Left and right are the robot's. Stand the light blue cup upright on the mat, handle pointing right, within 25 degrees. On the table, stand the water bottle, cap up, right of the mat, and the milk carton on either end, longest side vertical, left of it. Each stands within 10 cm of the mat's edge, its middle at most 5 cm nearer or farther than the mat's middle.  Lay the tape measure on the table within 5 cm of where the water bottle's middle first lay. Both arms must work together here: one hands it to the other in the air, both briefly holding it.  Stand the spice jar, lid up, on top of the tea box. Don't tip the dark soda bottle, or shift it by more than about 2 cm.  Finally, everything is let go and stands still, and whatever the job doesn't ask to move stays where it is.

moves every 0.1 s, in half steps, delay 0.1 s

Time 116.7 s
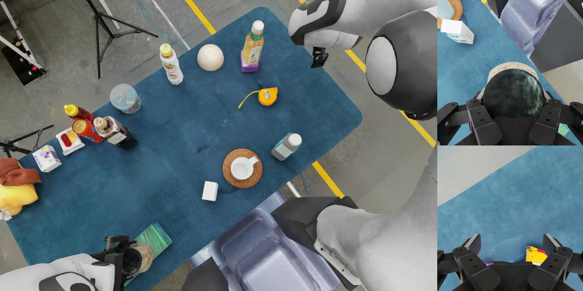C577 R581704376502600500512500401085e571562291 L441680210534594500498501400064e478529166

L444538469
L444548472500494497490
L444554479
L444556482501496498490
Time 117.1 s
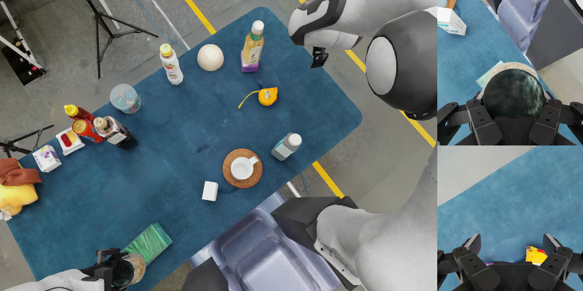C577 R581704376502600500512500401085e571562291 L435685202534594501502501400064e472530167

L446554486
L453554493
L459550502
L464546509
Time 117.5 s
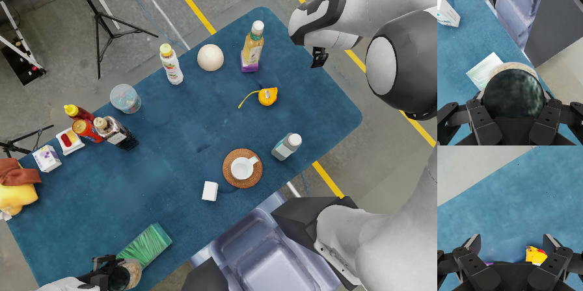C577 R581704376502600500512500401085e571562291 L431691197534594502503501400064e465532169

L467542511
L469538512
L471536513
L472534514
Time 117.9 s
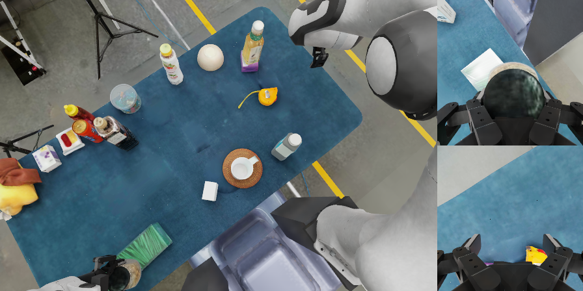C577 R581704376502600500512500401085e571562291 L430695196535594501503500400064e459534172

L474534516501498498490
L475532517
L475526517
L477522518
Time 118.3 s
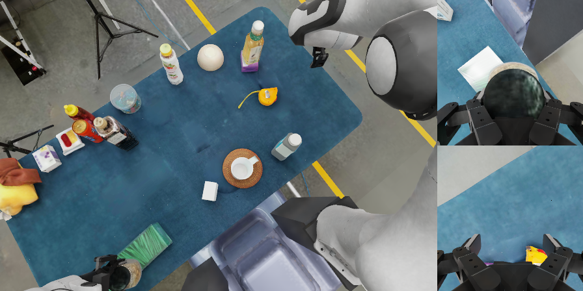C577 R581704376502600500512500401085e571562291 L429697196535594501502500400064e456536173

L477518518
L477516518
L477514518
L477514518
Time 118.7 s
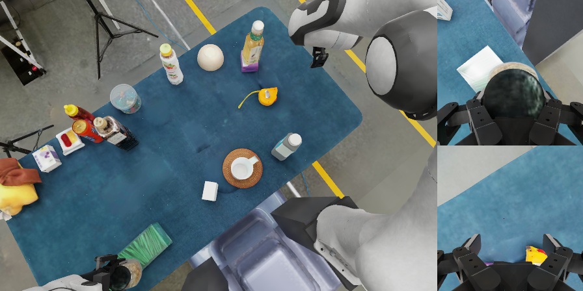C577 R581704376502600500512500401085e571562291 L429698196535594501503500400064e455536174

L481514516
L487512511
L494508505
L499504502
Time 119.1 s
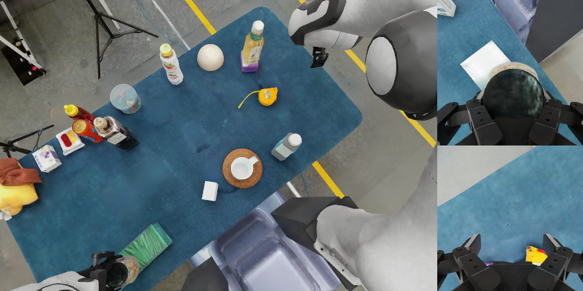C577 R581704376502600500512500401085e571562291 L426700198535594502503501400064e452538175

hold
L501496498
L503494500
L502494501
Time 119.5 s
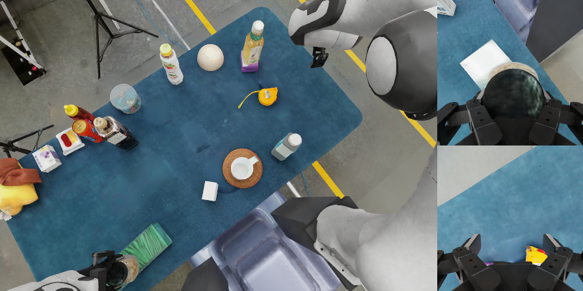C577 R581704376502600500512500401085e571562291 L426701198536593502503501400064e451539176

L502494501
L502494501
L502494501
L503494500
L503494500
L503494500
L504496498
L506498499
L506498499
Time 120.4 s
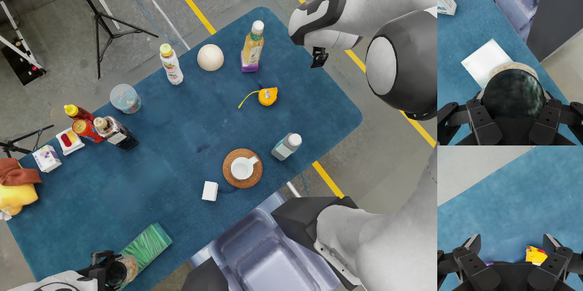C577 R581704376502600500512500401085e571562291 L426700198535594502503501400064e452538175

L504500498
hold
hold
hold
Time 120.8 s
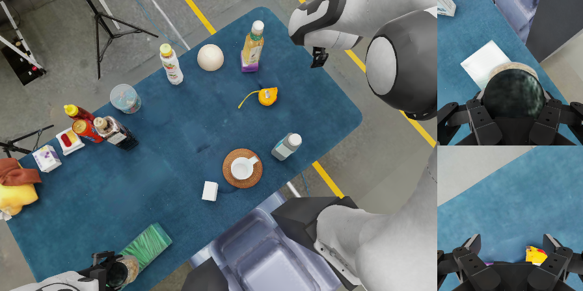C577 R581704376502600500512500401085e571562291 L426700198535594502503501400064e452538175

hold
L499506502
L499512502
L499514502
L498520503
L496526502
L496530502
L494534501
L493536502
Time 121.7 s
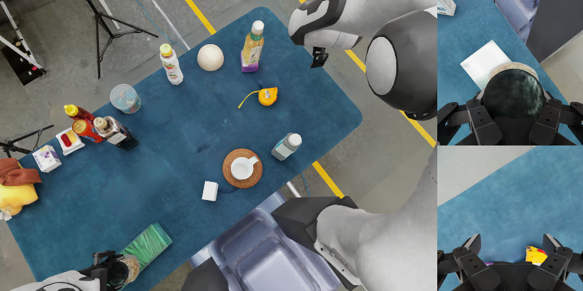C577 R581704376502600500512500401085e571562291 L427701198535594502504501400064e451538176

L492534504
L489536505
L488536506
L488536506
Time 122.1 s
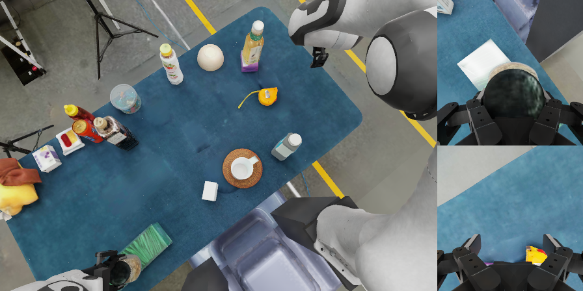C577 R581704376502600500512500401085e571562291 L427703198535594502504500400064e449540177

L488536506
L489538505
L489536505
L489538505
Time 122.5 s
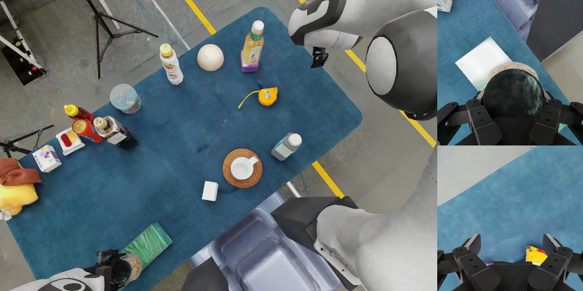C577 R581704376502600500512500401085e571562291 L427706198535594502504500400064e447542178

L489538505
L489536505
L489538505
L489538505
